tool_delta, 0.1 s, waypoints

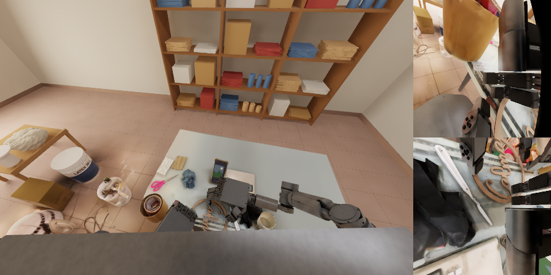R 77 791 222, -9 98 -16, 44 -10 -89, 91, tips -105 -29 156, -156 -123 150, -136 -146 148, -51 -80 42, -34 -101 43. L -133 812 170, -32 89 32, -9 -36 93, 13, tips -109 64 135, -107 84 128, -74 91 130, -47 84 41, -28 104 41. Base. Camera 820, -1 74 68, 100 1 0

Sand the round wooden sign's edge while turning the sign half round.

R501497499500500499498t500500500i500500502m500500498r499500499l500500499 L500500499500500500498t500500500i500500500r499500498l500500499 B500500500
